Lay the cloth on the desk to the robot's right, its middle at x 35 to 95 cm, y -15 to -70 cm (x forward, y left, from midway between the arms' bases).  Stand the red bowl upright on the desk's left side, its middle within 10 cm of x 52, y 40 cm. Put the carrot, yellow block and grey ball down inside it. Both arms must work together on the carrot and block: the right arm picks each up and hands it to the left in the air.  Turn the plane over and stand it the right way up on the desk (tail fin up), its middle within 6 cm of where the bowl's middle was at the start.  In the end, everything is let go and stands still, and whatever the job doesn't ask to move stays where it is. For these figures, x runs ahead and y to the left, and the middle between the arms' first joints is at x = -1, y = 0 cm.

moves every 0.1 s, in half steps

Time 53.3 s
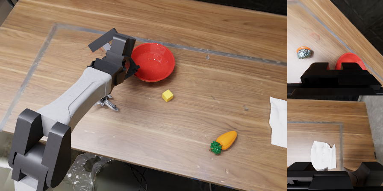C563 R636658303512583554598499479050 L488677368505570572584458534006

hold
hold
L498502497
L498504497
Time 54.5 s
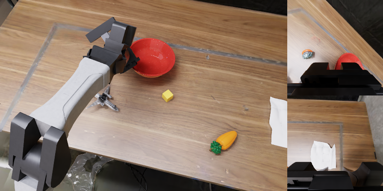C563 R636658303512583554598499479050 L487667368504572569585461536006

L457380490513504494495
L431386490516506492495
L408396484516506492495
L426410493515506490495
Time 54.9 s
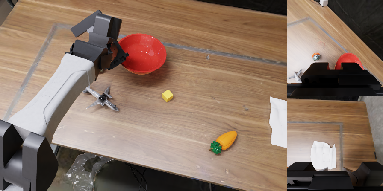C563 R636658303512583554598499479050 L477658365502572570585462537006

L434426498516508492495
L439440495516510492495
L434450484513512491495
L452446486513512491495
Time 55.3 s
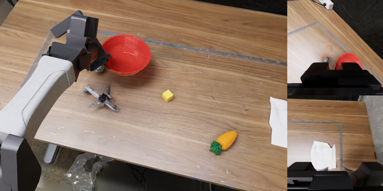C563 R636658303512583554598499479050 L465659363502573568585463538006

R481496500499508498524 L442434495518510491495
R460490500499514498524 L436430497521510491495
R442486500496522498514 L427434491521510491495
R451462506503520493500 L442436492520510494495
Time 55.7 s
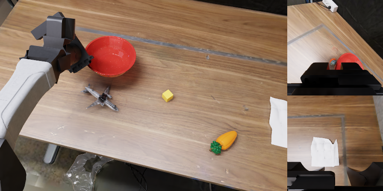C563 R631665301510588547597503475075 L453658362502573569584462538006

R444440517509522489500 L441438494520510494495
R438436515511526488500 L440440492520512494495
R425448506506532491500 L432444487518512495495
R439456509507528493500 L446444490518512495495
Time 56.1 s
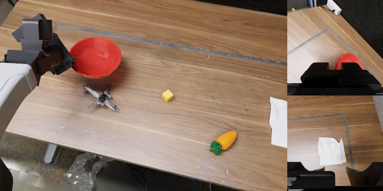C563 R619661302514588545594502467075 L441658360502572569584462538006

R439464509506528494500 L440446492517510496495
R436470504505530497500 L440452489517510496495
R424472497503532498500 L431456486514510496495
R435468500505528497500 L445456486514510496495
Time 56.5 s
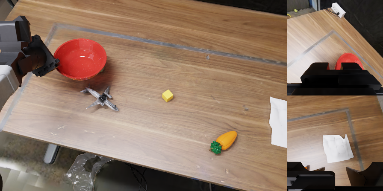C563 R608662302517590540591502458075 L429658359502573569584462538006

R432466502507528496500 L440458485514508496495
R430468498504530495500 L441464479511508495495
R420472491501534497500 L433468475509510496495
R431472493502528499500 L448464479509510496495
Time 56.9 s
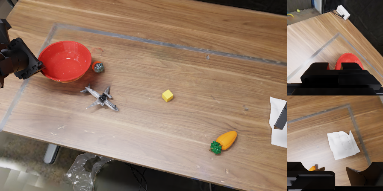C563 R597662303521591537586501449075 L417659358501573568583462540006

R427476488500528500500 L441466479511510498495
R425478480498532501500 L441470479511510498495
R414482475497534502500 L432474480508510497495
R425480477497528502500 L449474484508510497495
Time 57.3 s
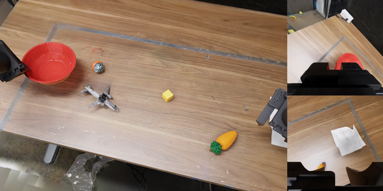C563 R587662304523591534581502441075 L407659356501572569583462540006

R422478477497528502500 L449492484508510497495
R422476477496532501500 L455506489508510497495
R414474475496536501500 L450522490507512496495
R429472480499528498500 L465524494507512496495
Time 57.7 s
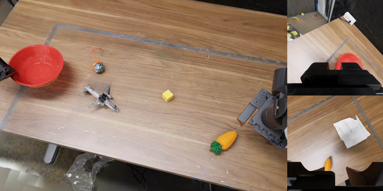C563 R573663303524593526573500432075 L396660353500572569583462540006

R430474484500528500500 L479546497507510496495
R438474486500530500500 L497554499507510496495
R439476487500530500500 L508558502507510496495
R444480491501528497500 L512552507507510496495
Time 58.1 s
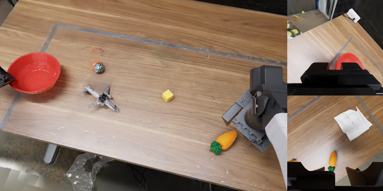C563 R564662302525594522567500425075 L393668352500573569583462540006

R458486491501522497500 L510532508509508496495
R478502493499518498500 L508520509511508498495
R492512496498514497500 L508514509511508498495
R499520498498512497500 L508514509511508498495
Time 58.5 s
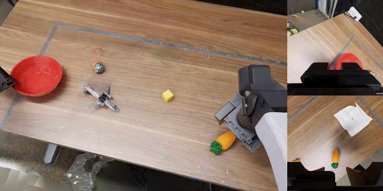C563 R558662302526594521561501421075 L393673353500572569583462540006

R499524498498510497500 L511520505509508496495
R497522499499508496500 L510522501507508496495
R497524499499508496500 L512522500507508496495
R496528501499506496500 L511518502507508496495
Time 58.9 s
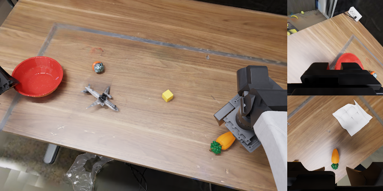C563 R559663302526595519559500419075 L393675353500571570584461539006

R497528502501506497500 L510516501505508497495
R495522503 L511516498504508495495
R495512503 L511516495502508496495
R495508503 L510516493502508496495
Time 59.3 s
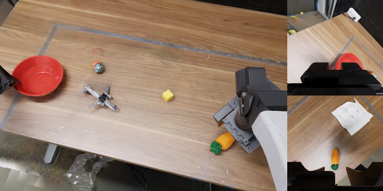C563 R559665302526595518558499419075 L393675354501570571584461538006

R495508503 L510516493501506494495
R497510502 L510516493501506494495
R497510502 L510516493501506494495
R497510502 L510516493501506494495
R497508502 L510516493502506496495
R497508502 L509514492499506496495
R496506501 L507512493
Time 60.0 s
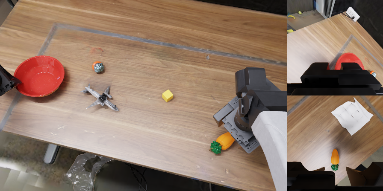C563 R559665302526595518558499418075 L394676354503570572584459536006

R496506501 L503508493
R496506501 L503506493
R496504501 L501506494
R496504501 L503506493
R496504501 L501506494
R496504501 L503506493
R496504501 L501506494
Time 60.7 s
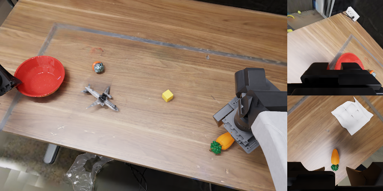C563 R559666302527595518558499418075 L394676354503570572584459536006

R496502501 L503506493
R496500501 L501506494
R499496503 L501506494
R501496502 L501506494
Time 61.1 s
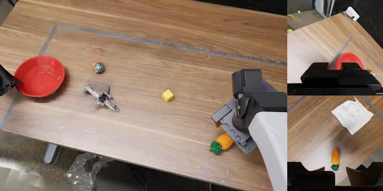C563 R558667302527595518558499418075 L394676354503570572584459536006

R501496502 L501506494
R501496502 L501506494
R501496502 L501506494
R501496502 L501506494
L501504494
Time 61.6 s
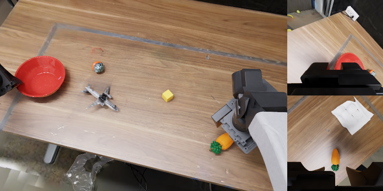C563 R558667302527594518557499418075 L395676354504569572584458535006

R501496502 L501504494
L501504494
L501504494498500501535
L501504494498500501535
L501504494498500501529
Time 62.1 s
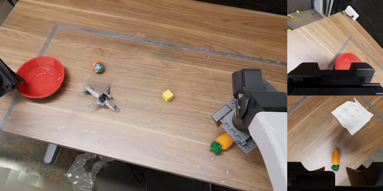C563 R558667303528594518557499418075 L395676354505569572584459535037

L499504496498500501508
L499504496
L499502496
R499496498 L499502496
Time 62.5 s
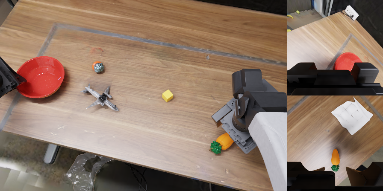C563 R558667302528594518557499418075 L395676354505570572585459534040

R499496498 L499502496
R500496500 L493476483
R498494501 L490448471
R498494501 L488440467
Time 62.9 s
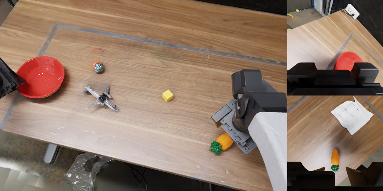C563 R558667302528594518557499418075 L395677352505571570584459535040

R508522504503498501500 L486414464
R514550507501496502500 L482390466507498503500
R518564510 L485380469509500503500
R519560518503494501500 L487386477509500503500
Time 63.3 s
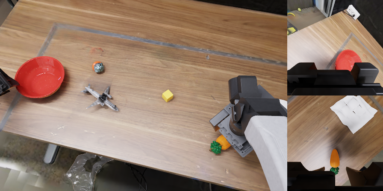C563 R558673302528594518558498418075 L392670347505572569584459536040

R523558523503494501500 L489398483509500503500
R525558520 L492412488509500503500
R523556513 L495422489509500503500
R519548511 L493424490509500503500
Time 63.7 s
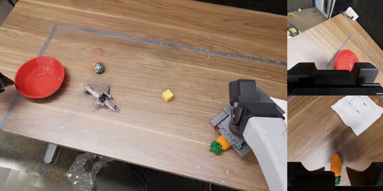C563 R560679304528594520558500419075 L392666345506573568584459536040

R517542508 L491422494511500505500
R513536506497496502500 L491420497511498505500
R513528501497496502500 L492428503512498504500
R510522501497496502500 L493438504512498504500
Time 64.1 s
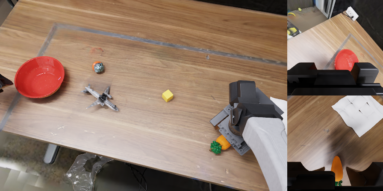C563 R561682306529593521558501419075 L391665344506573568584459536040

R511518498 L494446506511498505500
R511516498495498503500 L494450506511498505500
R509516496494498502500 L494448506511498505500
R509516496494498502500 L494448506511498505500
R508516495494498502500 L494448506511498505500
R508516495494498502500 L494448506509498503500
R508516495494498502500 L494448506511498505500
R509516496494498502500 L494450506509498503500
R509516496494498502500 L493452504509498503500
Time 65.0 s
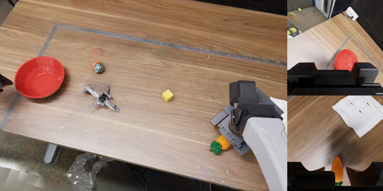C563 R561682306529593522558501419075 L391665344506573568584459536040

R508516495494498502500 L493452504509498503500
R507512496495496503500 L493452504509498503500
R507512496 L496452505509498503500
R507512496 L494452506509498503500
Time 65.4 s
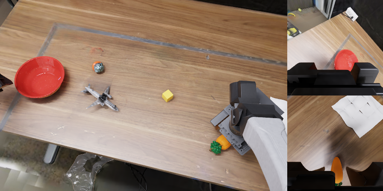C563 R562682306529593521558500419075 L391664344506573568584459536040

R505512497 L495454503509498503500
R503512498 L495462503507498503500
R503512498 L497468502506498501500
R503512498 L497472502
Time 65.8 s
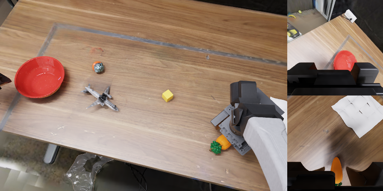C563 R562682306529593521559500419075 L391662345505572570584459535040

R503512498 L496472501
R502510499 L496472501
R500504500 L496472501
L498472501
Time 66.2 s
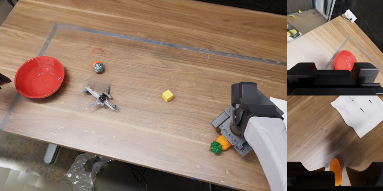C563 R563684305527594519559499420075 L391662345505572570584459535040

R498496504 L498472501
R499496503 L497474502
R499496503 L498476501
R499496503 L498478501
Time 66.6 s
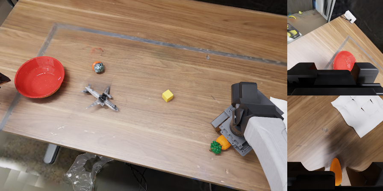C563 R562684305527594519560499420075 L391661345505571570584459535040

R499494503 L497480499
R499496503 L497480499
R499496503 L497480499
R499496503 L498480501
R499496503 L500480500
R499496503 L500480500
R499496503 L500480500
R499496503 L500480500
R499496503 L500480500
R499496503 L498482501
R499496503 L498486501
R499496503 L498494501
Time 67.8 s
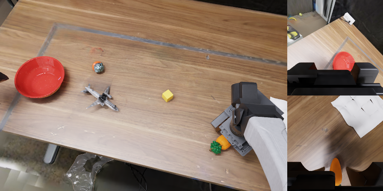C563 R562684305527594519560499420075 L391658345504570571585459535040

R499496503
R499496503
hold
hold
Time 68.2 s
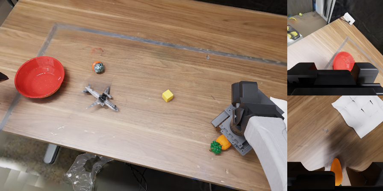C563 R563684306527594520560500420075 L391658345504570571584459535040

hold
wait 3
R499500498499500498460
R499500498499500498460
R499500498499500498460
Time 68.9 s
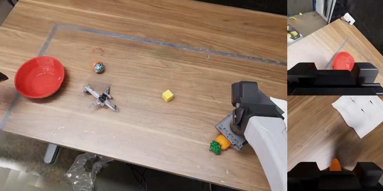C563 R563684306527594520560500420039 L391658345504570571584459535040

R501500497499500498467
R501500497499500498472
R501500497499502498473
R501500497499500498473
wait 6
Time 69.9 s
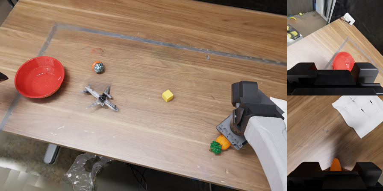C563 R563684306527594520560500420033 L391658345505570571584459535040

L531500492501506494534
L560498482504512488534
L563500480504512488521
L577494471505514485500
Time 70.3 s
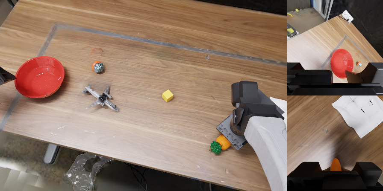C563 R563684306527594520560500420033 L395658342510570571583455533075

L588486473508518483500
L598482467508520483500
L574484478508516487500
R501470497501500502490 L573484476507516486500
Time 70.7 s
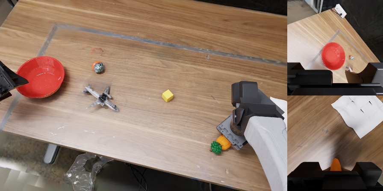C563 R563684305528594519560499420033 L407655337521567571581447526074

R502440496504496502490 L575488472506516484500
R502412499508494504490 L590490462505518482500
R499416503509494503490 L575492472505516485500
R480408506515488509490 L576488474507516486500
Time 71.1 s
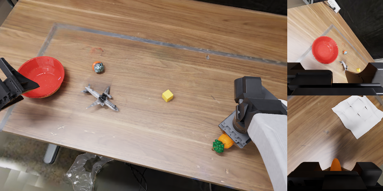C563 R563677305528594520561499420033 L417653333531564570578441519074

R458406509517480515490 L577488471506516484500
R437402510520474520490 L589490461505518482500
R446418512518478517490 L574492470505516485500
R431428522520476520490 L574490470506516484500
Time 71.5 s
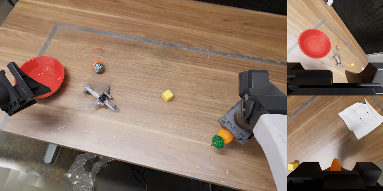C563 R559668307521594527565507425033 L428650328542560568574434513074

R419440529523474521490 L575488468506516484500
R407444537524472522490 L588488459505518482500
R424448533522478519490 L568490469505516485500
R424444538525478520490 L570488471506516484500
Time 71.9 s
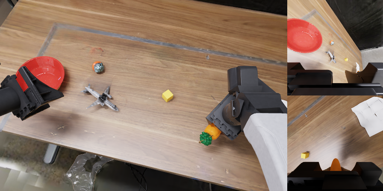C563 R549666309512594531571514431033 L438648323551556565570429507074

R423444539526478521490 L570490468506516484500
R411446539524476522490 L587490457504518481500
R425450535524480518490 L570490468505514485500
R421450540525478520490 L568488469506514484500
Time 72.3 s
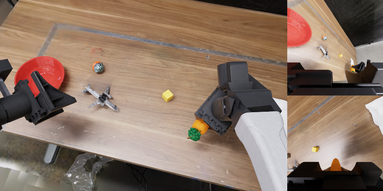C563 R538662312502593537575523438033 L449645318560551562564423501074

R420456538522478522490 L568488469506514484500
R410454542523476523490 L583488459505518482500
R424462538520480520490 L566490469505514485500
R420470536519480521490 L566490469506514484500
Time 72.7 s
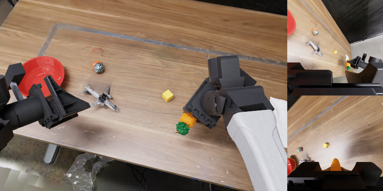C563 R530656315493590543578532446033 L459642313568546557558419496074

R416472536517478522490 L568490469505514482500
R406464543520476523490 L583490459506516480500
R421468540520480520490 L566492469505514485500
R417464538520478520490 L565490472506512484500
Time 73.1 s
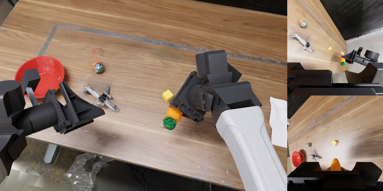C563 R519653318482587547580541455033 L470640308576539552550414491074

R420466536519478521490 L565490479506510484500
R420464538519478521490 L571494473506510484500
R425468532518480520490 L559496478506508487500
R434474527514482517490 L545500492506504491500
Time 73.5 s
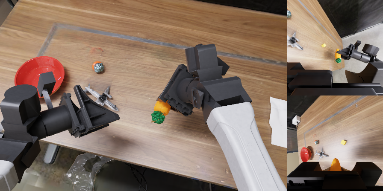C563 R510649322473582550580548464033 L480638304582532547543411487074

R443478523513484516490 L537504505506500494500
R449480524513486516490 L533512510
R456482520512488514490 L528522513
R458482520510488512490 L523532513
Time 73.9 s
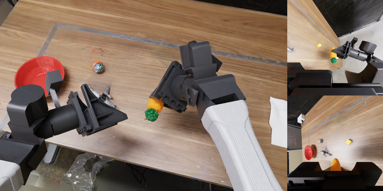C563 R505647323468580550579552468033 L485636304585528546539410482074

R458482520510488512490 L520536516497494502500
R460482519510490512490 L517536515497494502500
R467488512508492509490 L512528511498496501500
R472492511508492509490 L507520507
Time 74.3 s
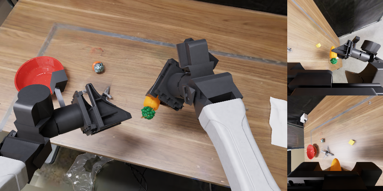C563 R503646324465579551579554470033 L486636305585528545539409483074

R476490514508494509490 L504520507
R477492513508494509490 L504520507
R477492513507494507490 L504522507
R479492512507494507490 L504522507
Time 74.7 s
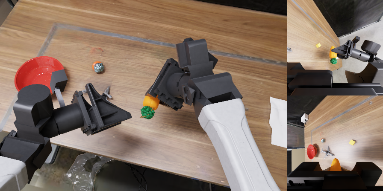C563 R503646324465579551579554471033 L487636305585528545539409483074

R479494512507494507490 L503522508
R479494512507494507490 L504522507
R479494512507494507490 L503522508
R479492512507494507490 L503522508
R479494512507494507490 L503522508
R481494510506494506490 L503522508
R482496509504496507490 L503522508
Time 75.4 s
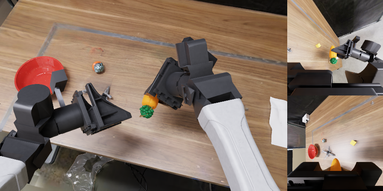C563 R502645325464578552579555472033 L487636305585527546539409483074

R484498508503496505490 L503522505
R484496508503496505490 L504522502
R486496507503496505490 L501518502
R486494507505496504490 L500510500
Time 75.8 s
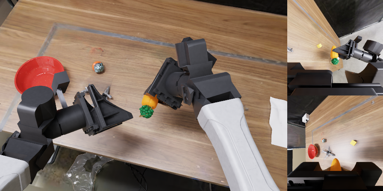C563 R502646325464578551579555472033 L487638305584528547540410484074

R486494507505496504490
R486494507503496505490
R486494507505496504490
R486494507505496504490 L501504497
R487494506503496505490
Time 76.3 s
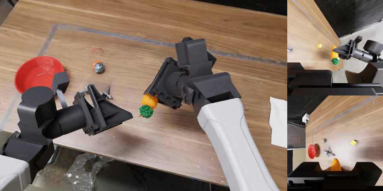C563 R502646325464578551579555472033 L487639305584528547540410484074

R487494506503496505490
R487496506503496505490
R487496506505496504490
R487496506505496504490
R487496506505496504490
R487496506503496505490
R487496506503496505490
R489498505
